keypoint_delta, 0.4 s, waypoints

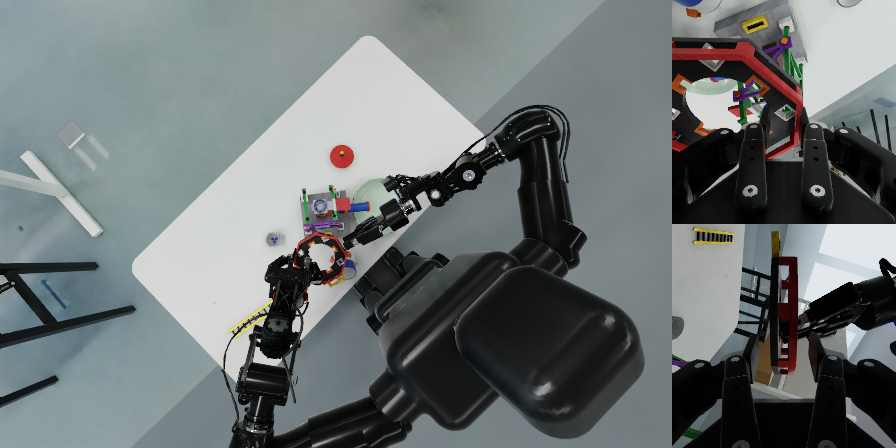R 24 894 43, -85 18 -50, -1 -95 -32, 44. L -100 900 10, 8 78 62, -98 -6 21, 28. Camera 1173, -1 99 10, 100 1 0

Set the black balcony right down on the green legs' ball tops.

R487502492500496499500504502 L500500500528502494472498506
